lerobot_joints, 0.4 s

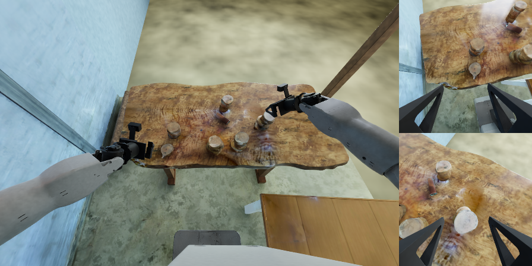R joints -41 -50 55 73 -52 -36 14, 733 -330 190, 56 30 -77, 48 -88 0, 89. L joints 10 72 -44 -118 83 24 -33, 492 311 211, 63 -12 -77, -19 -98 0, 89. Torso joints -72. Head 0 58. Camera 161 60 849, 53 0 -85, 1 -100 0
{"right_j1.pos": -40.9, "right_j2.pos": -49.8, "right_j3.pos": 55.2, "right_j4.pos": 73.0, "right_j5.pos": -51.8, "right_j6.pos": -35.6, "right_j7.pos": 13.8, "right_grip.pos": 99, "left_j1.pos": 9.9, "left_j2.pos": 71.9, "left_j3.pos": -44.3, "left_j4.pos": -117.8, "left_j5.pos": 82.6, "left_j6.pos": 24.3, "left_j7.pos": -33.0, "left_grip.pos": 98, "t1.pos": -71.9, "pan.pos": 0.0, "tilt.pos": 58.2}

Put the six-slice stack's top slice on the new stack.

{"right_j1.pos": -41.0, "right_j2.pos": -48.7, "right_j3.pos": 56.3, "right_j4.pos": 70.0, "right_j5.pos": -50.7, "right_j6.pos": -33.1, "right_j7.pos": 15.5, "right_grip.pos": 99, "left_j1.pos": 10.0, "left_j2.pos": 71.9, "left_j3.pos": -44.2, "left_j4.pos": -118.0, "left_j5.pos": 83.0, "left_j6.pos": 24.5, "left_j7.pos": -33.4, "left_grip.pos": 100, "t1.pos": -71.9, "pan.pos": 0.0, "tilt.pos": 58.3}
